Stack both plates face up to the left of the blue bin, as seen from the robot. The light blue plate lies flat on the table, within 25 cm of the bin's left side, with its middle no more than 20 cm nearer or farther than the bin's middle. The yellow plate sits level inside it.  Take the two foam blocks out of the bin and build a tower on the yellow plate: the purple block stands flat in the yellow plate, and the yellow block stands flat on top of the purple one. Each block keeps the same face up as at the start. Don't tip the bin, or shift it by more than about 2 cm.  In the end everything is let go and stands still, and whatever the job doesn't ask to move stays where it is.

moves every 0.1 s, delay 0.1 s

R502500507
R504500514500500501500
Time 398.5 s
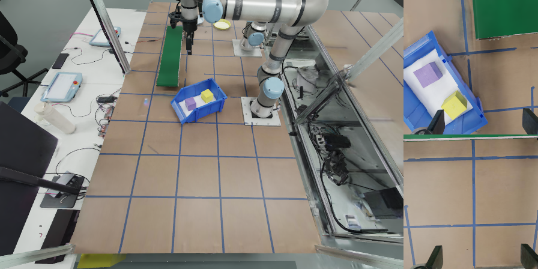C561 R511656575512599500502499600087 L495649460501600501509499600088

R510499534500500503500
R515498552500500504500
R522497573500500506500
R527497589500500507500
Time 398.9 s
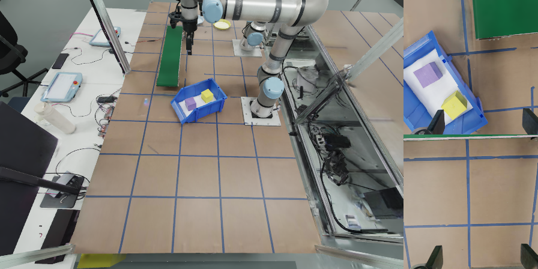C561 R514656584510599500502499600087 L495649460501600501509499600088

R530497600500500508500
R533497606500500509500
R534496609500500509500
R535496610500499509500
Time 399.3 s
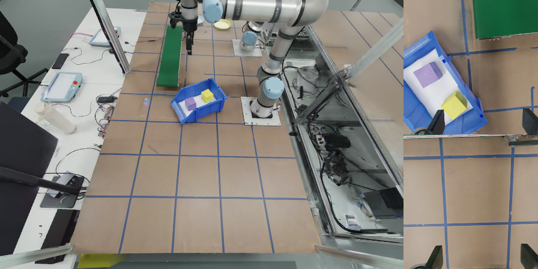C561 R521655608503600500502500600087 L495649460501600501509499600088

R535496611500499509500
R535496611500499509500
R535497611501500509500
R535497611501500510500
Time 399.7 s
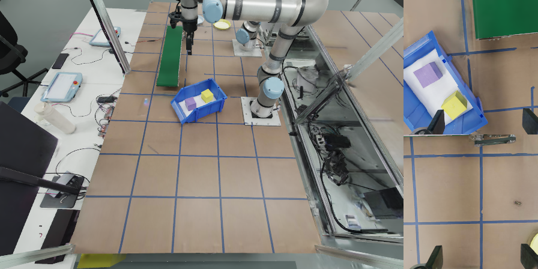C561 R529654635496600500501500600087 L495649460501600501509499600088

R535496612501500510500
R535496612500500510500
R535496612500500509500
R535495613500500509500
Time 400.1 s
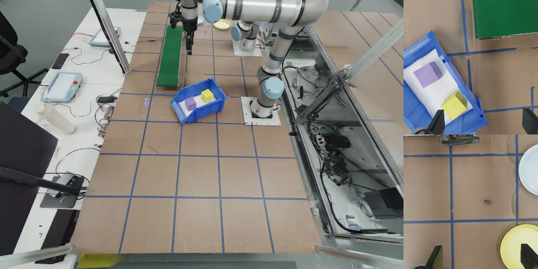C561 R537654662488599500501500600087 L495649460501600501509499600088

R534495611500500509500
R534495609501500509500
R531496597501500508500
R527496586501500507500
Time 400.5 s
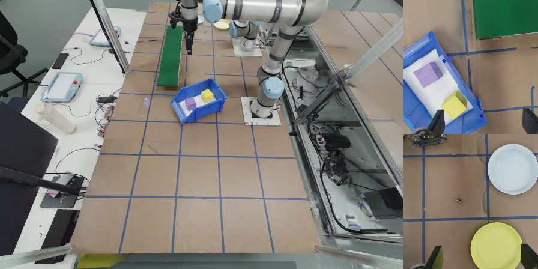C561 R545653688481598500501500600087 L495649460501600501509499600088

R521497566500499506500
R516498550500499504500
R510498532
R506499519
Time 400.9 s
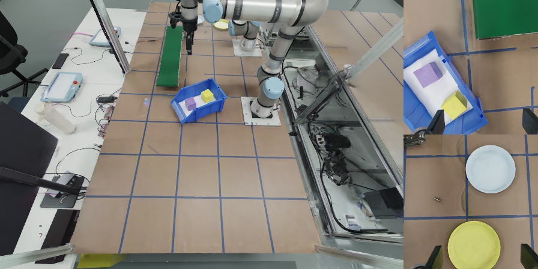C561 R550652703476597500501500600087 L495649460501600501509499600088

R503499510
R502499505
R501499502
hold
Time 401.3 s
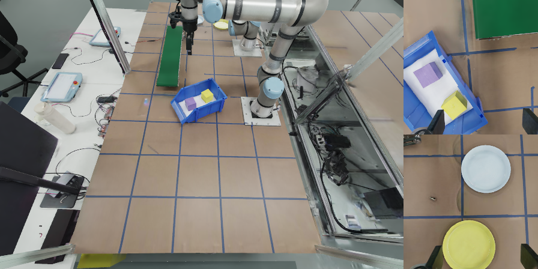C561 R551652706476597500501500600087 L495649460501600501509499600088

hold
hold
hold
R501506502498500499460
R503511504496500499460
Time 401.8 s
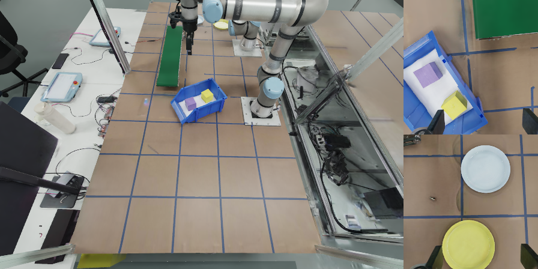C561 R551652706476597500501500600087 L495649460501600501509499600088

R508527511491498497460
R513542517486497495490
R519560525479496492460
R524574531474495491464
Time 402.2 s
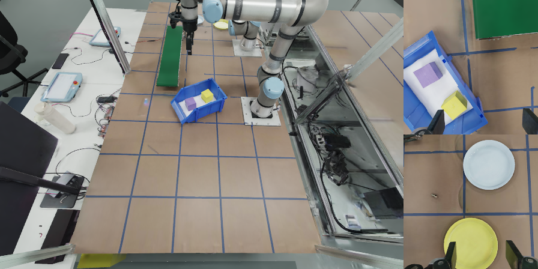C561 R553659709479597491499509600047 L495649460501600501509499600088

R527584535470495489477
R529589537468495489476
R530592537467496489487
R531594538466496489500
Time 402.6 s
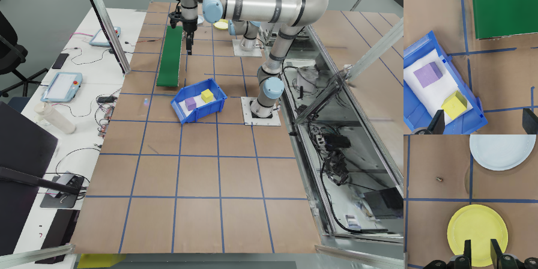C561 R559679717488593467497533594023 L495649460501600501509499600088

R529594534468497489500
R527593531470498490500
R521585522477499492500
R515577514483499494500
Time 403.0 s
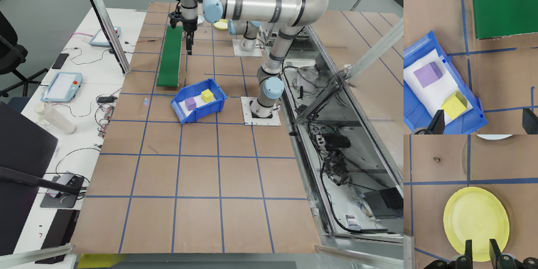C561 R566701726496582443499557582023 L495649460501600501509499600088

R510561507489499496500
R506546502494500498500
R503530500497500499500
R501518500
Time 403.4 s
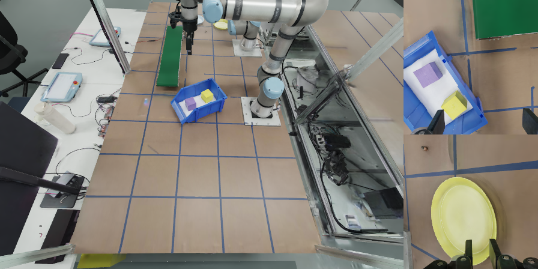C561 R568714728499577436500564577023 L495649460501600501509499600088

R501511499
R500506499
R500504499
R500502499
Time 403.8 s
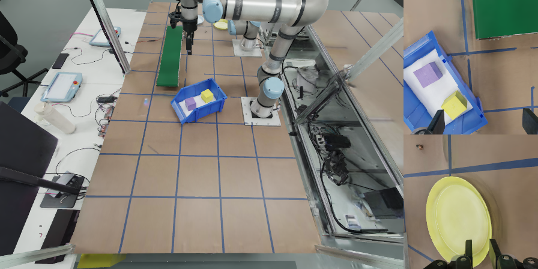C561 R568717727499577436500564577023 L495649460501600501509499600088

R500502499
hold
hold
hold
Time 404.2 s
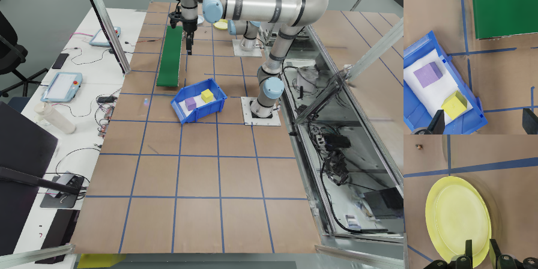C561 R568717727499577436501564577023 L495649460501600501509499600088

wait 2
R500505499
R500511497
R501524493
R501535488
R500536485
R500534484
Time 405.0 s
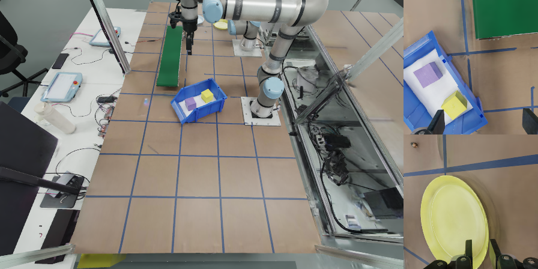C561 R569723725499577436501564577023 L495649460501600501509499600088

R500527485
R500521487
R500514490
R499508494
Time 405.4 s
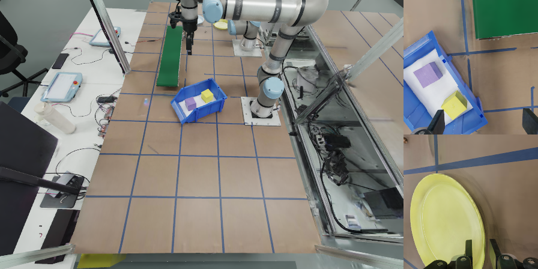C561 R569730722499577436501564577023 L495649460501600501509499600088

R499504496
R499502498
hold
hold
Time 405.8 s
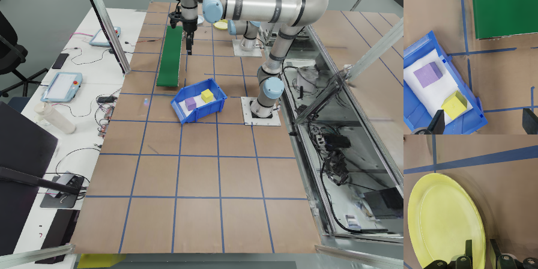C561 R569731721499577436501564577023 L495649460501600501509499600088

hold
hold
R500499500500500500476
R500499501500500500476
R500499501500500500476
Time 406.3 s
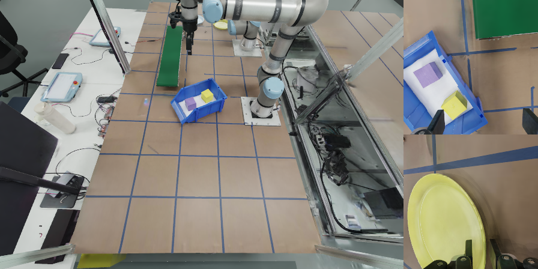C561 R568731721499577436501564577023 L495649460501600501509499600088

hold
R500499501500500500489
hold
hold
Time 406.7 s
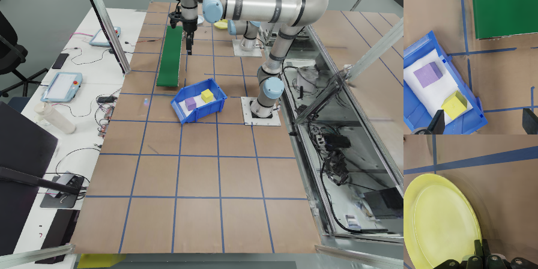C561 R568731721499577436501564577004 L495649460501600501509499600088

R500494500
R500488500
R499472500
R497458500
R485456503500502500496
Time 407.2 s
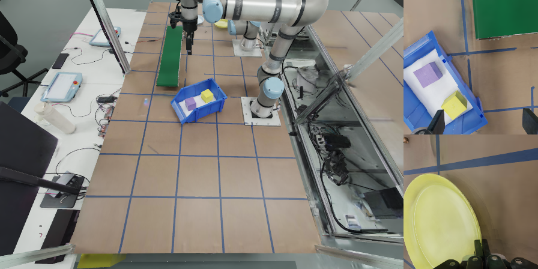C561 R568727721499577436501564577004 L495649460501600501509499600088

R473459506500504500496
R452472511500508500496
R434483515500511500496
R419493518500513500496
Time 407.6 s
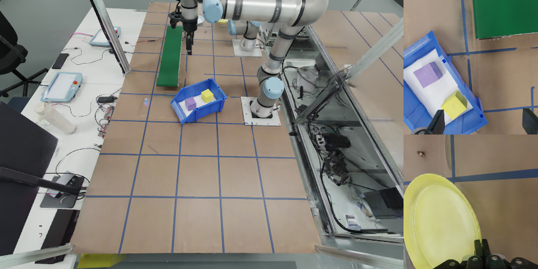C561 R562718723497577436503564577004 L495649460501600501509499600088

R410499519500514500496
R404502521500515500496
R401504521500516500496
R402504521500516500496
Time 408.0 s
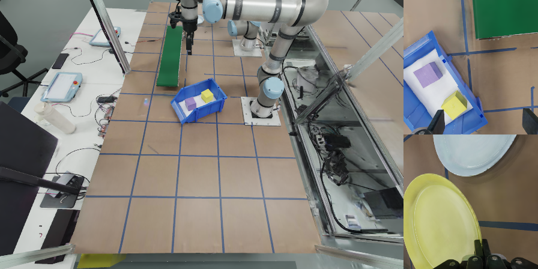C561 R539717728489577437513564576004 L495649460501600501509499600088

R403505521499515500496
R413504518499514500496
R422504516499512500496
R440504512500509500496
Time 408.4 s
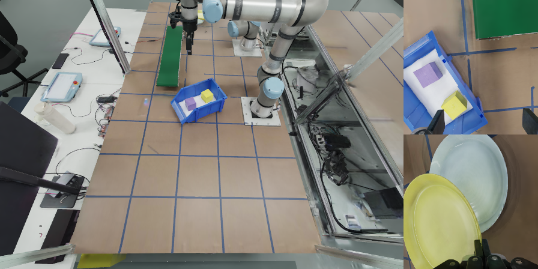C561 R517718733481577439522564573004 L495649460501600501509499600088

R455503509500507500496
R471502506500504500496
R483502504
R491502502
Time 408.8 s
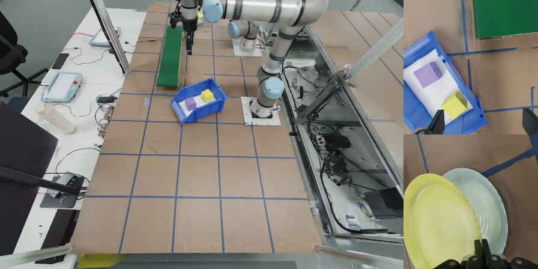C561 R507718735478577440526564572004 L495649460501600501509499600088

R496502500
R498501500
hold
hold
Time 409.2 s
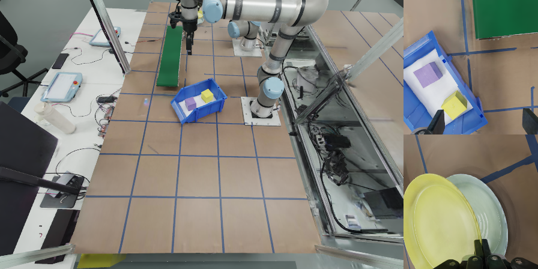C561 R505719736478577440527564572004 L495649460501600501509499600088

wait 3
R501504502
R502508505
R503514509
R504518513
R504519513
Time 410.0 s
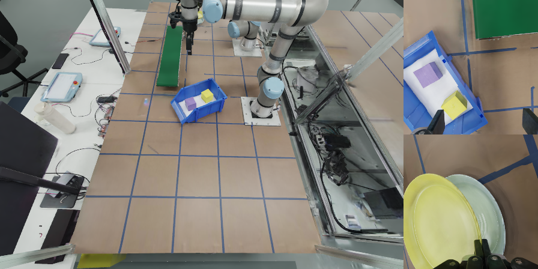C561 R506721737478576440527564572004 L495649460501600501509499600088

R503518513
R502513509
R502508507
R501504504
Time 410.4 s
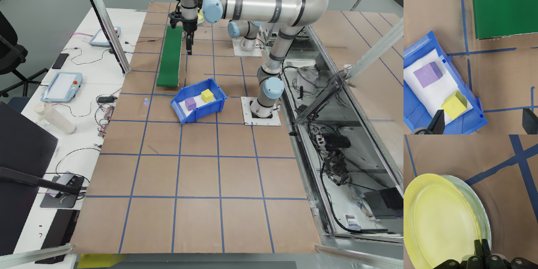C561 R506725739478576440526564572004 L495649460501600501509499600088

R501502503
R501501502
hold
hold
R501500501500500500524
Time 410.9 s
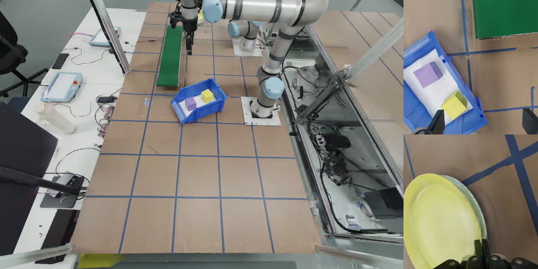C561 R506725740478577440526564572004 L495649460501600501509499600088

R500500500500500500524
R500500500500500500524
R500500500500500500524
R500503498500500500513
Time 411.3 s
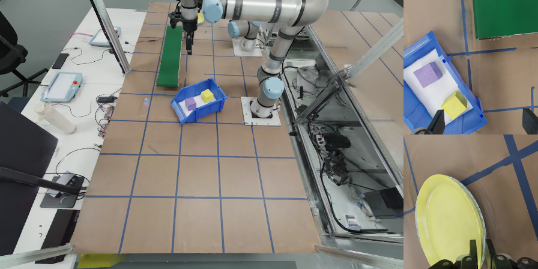C561 R507725740478577440526564572028 L495649460501600501509499600088

R499507497
R498512493
R497515489
R496516488
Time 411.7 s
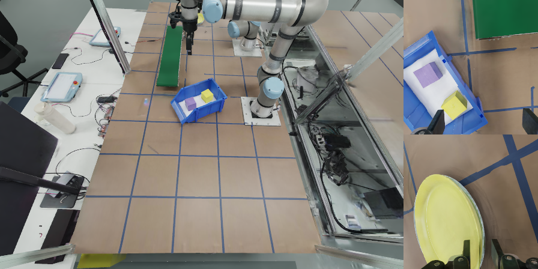C561 R507727740478577440526564572028 L495649460501600501509499600088

R495514488
R496510491
R497506493
R498502496
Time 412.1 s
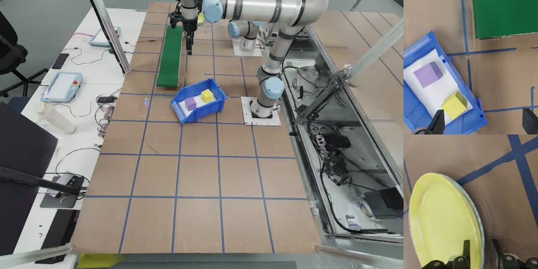C561 R506731737478577440527564572028 L495649460501600501509499600088

R498500497
R499499498
R499499498
R499499499
hold
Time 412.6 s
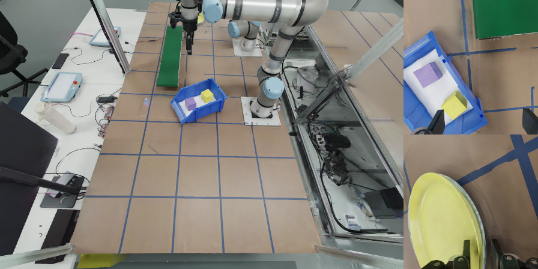C561 R505731737478577440526564572028 L495649460501600501509499600088

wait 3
R501495503
R503490505
R504486507
R505483509
R504487508
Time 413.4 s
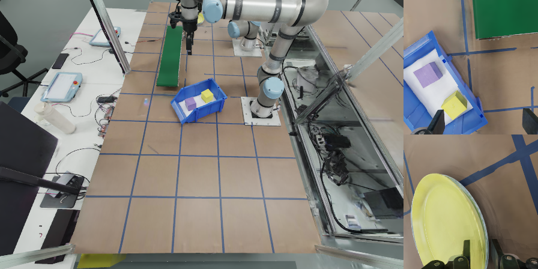C561 R506728737478576440527564572028 L495649460501600501509499600088

R503491506
R502495504
R502497503
R501498502
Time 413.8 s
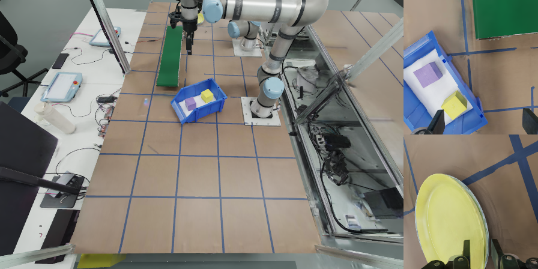C561 R506726738478577440527564572028 L495649460501600501509499600088

R501499502
hold
hold
hold
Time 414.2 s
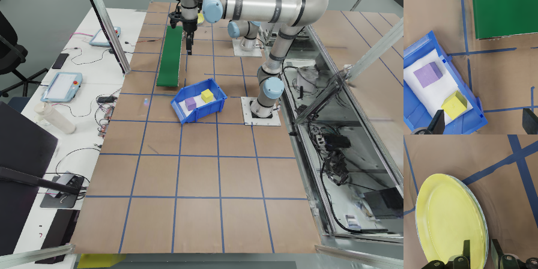C561 R506726739478577440526564572028 L495649460501600501509499600088

R500501499500500500472
R500501499500500500472
R500501499500500500472
hold
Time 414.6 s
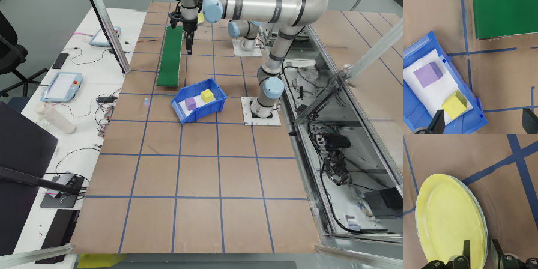C561 R506726739478577440526564572021 L495649460501600501509499600088

R500501499500500500485
R500500499500500500495
R500500500500500500495
R499498498500500500495
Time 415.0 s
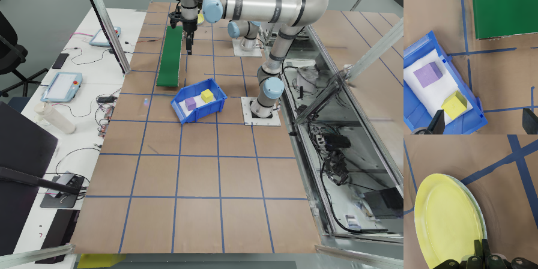C561 R507726739478577440526564572004 L495649460501600501509499600088

R497497496
R497497496
R497497497
R498498498
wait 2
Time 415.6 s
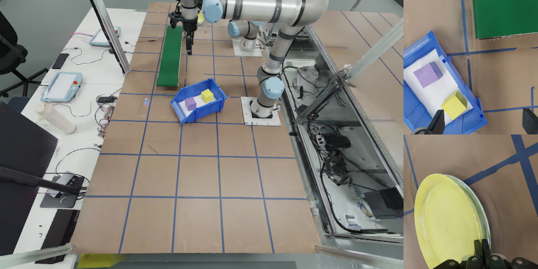C561 R506725738478577440526564572004 L495649460501600501509499600088

hold
R499500499498500500495
R499500499496500501495
R499500499495500502495
R499501499494500502495
R500501500495500502495
R501501500497501501495
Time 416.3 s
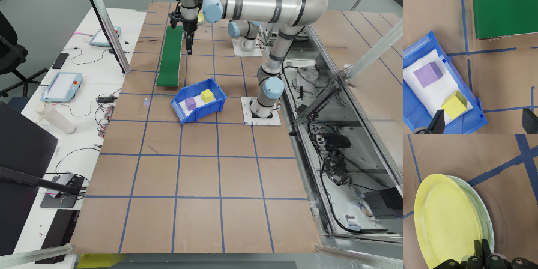C561 R505725737477574437526568569004 L495649460501600501509499600088

hold
hold
R501502501
R501502500
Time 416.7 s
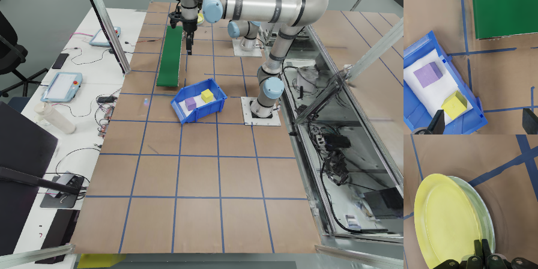C561 R506725737476573436526569568004 L495649460501600501509499600088

R501502500
hold
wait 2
R500500500500499500523
R500499500500499500523
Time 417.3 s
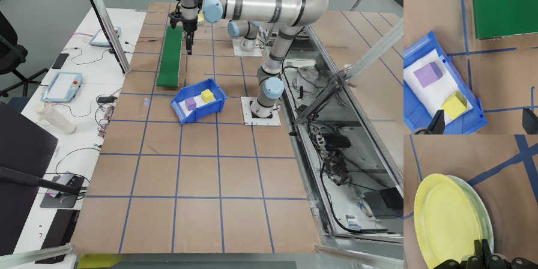C561 R506725737476573436526569568004 L495649460501600501509499600088

R500499500500499500523
R499498500500500500523
R500501503502500499513
R502504506504500499500
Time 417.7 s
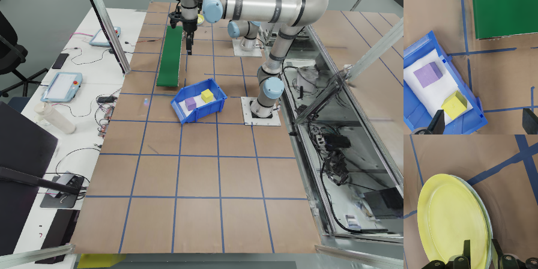C561 R506725737476573436526569568027 L495649460501600501509499600088

R501509503505500498500
R501513500506500498500
R499514495504500499500
R497514492503500499500
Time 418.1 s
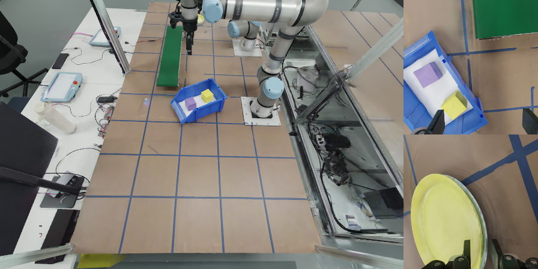C561 R506728738477576438526566571027 L495649460501600501509499600088

R497511493
R498507495
R499503497
R499501498
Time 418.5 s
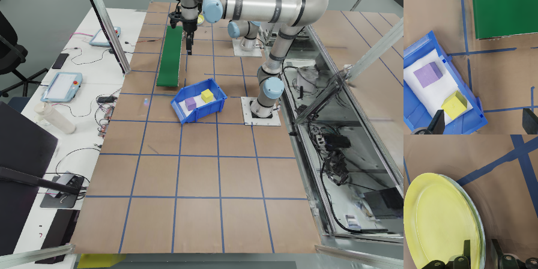C561 R506731737478576439527565572027 L495649460501600501509499600088

hold
hold
hold
hold
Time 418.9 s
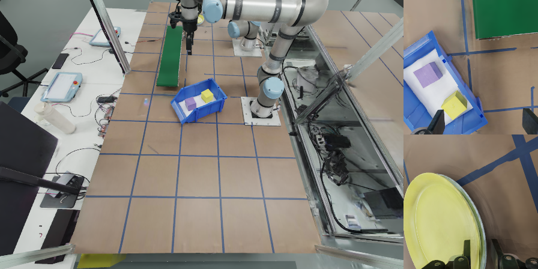C561 R505731736478577440527564572027 L495649460501600501509499600088

hold
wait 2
R500500500500500500472
R501500500500500500472
R501500500500500500472
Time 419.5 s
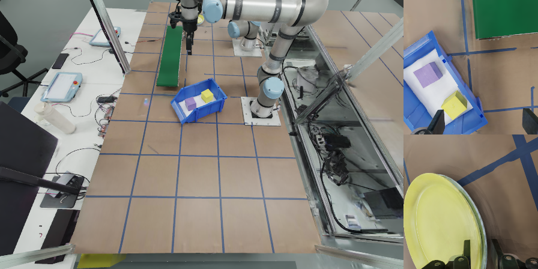C561 R505731736478577440527564572027 L495649460501600501509499600088

hold
R501500500500500500486
R500500500500500500490
R500500501500500500490
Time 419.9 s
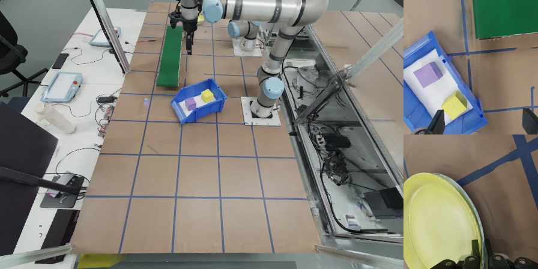C561 R505731736478577440527564572010 L495649460501600501509499600088

R500495499500500500490 L500500500500500500460
R500490497 L500500500500500500460
R501476491 L500500500500500500460
R501463486
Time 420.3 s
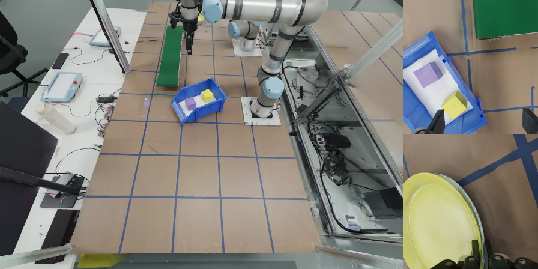C561 R505729736478577440527564572009 L495649460501600501509499600072

R502446475500499500490 L500500500500500500473
R502432465 L500500500500500500489
R502428448500497500490
R503428434500496500490
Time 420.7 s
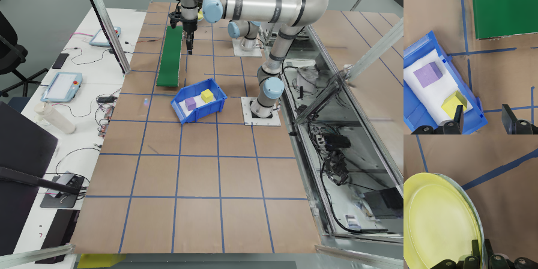C561 R506716730478577440526564572009 L495649460501600501509499600045

R504441417500495500490
R505453406500494500490
R506467397500494500490
R506477392500494500490
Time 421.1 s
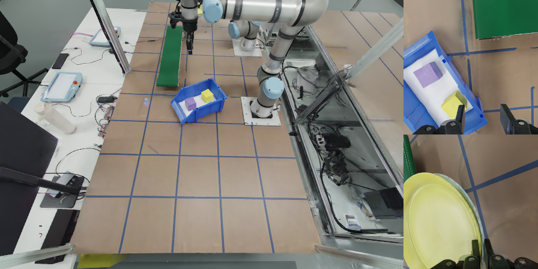C561 R507702710481577439523564573009 L495649460501600501509499600045

R506484389500494500490
R507487388500494500490
R507489388500494500490
R507490388500494500490
